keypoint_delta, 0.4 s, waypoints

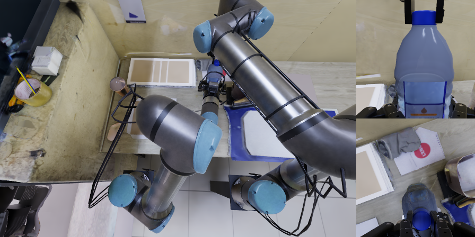R 168 620 511, 3 100 -7, 92 -5 -38, 30. L 170 742 496, 20 34 92, 98 -4 -19, 68. Camera 894, -2 94 35, 100 2 0

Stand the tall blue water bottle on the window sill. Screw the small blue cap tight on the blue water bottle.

R500500500528498491471501510 L500500500461502508539499492
